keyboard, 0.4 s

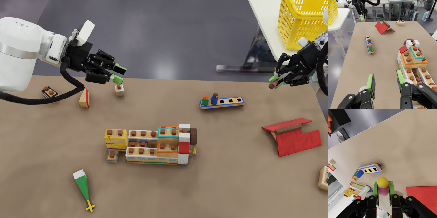R 386 674 658, -64 76 -7, 71 56 -43, 22. L -133 582 597, 91 40 -11, -5 -16 -99, 44. Camera 778, 0 78 62, 100 0 0

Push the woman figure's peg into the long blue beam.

R> a22 s3 i11 q12 j4 x21 L> x1
